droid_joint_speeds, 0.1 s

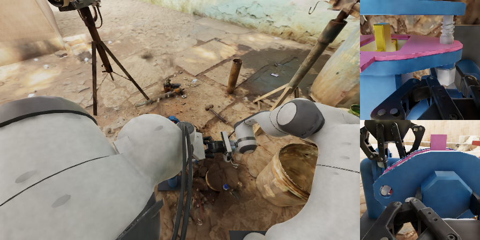R joints -21 62 12 -109 71 98 11, 475 -108 169, -2 100 0, 100 2 0, 63. L joints -76 31 30 -134 -32 161 -114, 387 -14 174, 6 3 -100, -100 -4 -7, 29. Camera 60 -12 919, 64 1 -76, 1 -100 -1

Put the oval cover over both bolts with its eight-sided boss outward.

[0.00, 0.01, 0.00, 0.01, 0.00, 0.00, 0.01, 0.73, 0.00, 0.00, 0.00, 0.00, 0.00, 0.00, 0.00, 1.00]
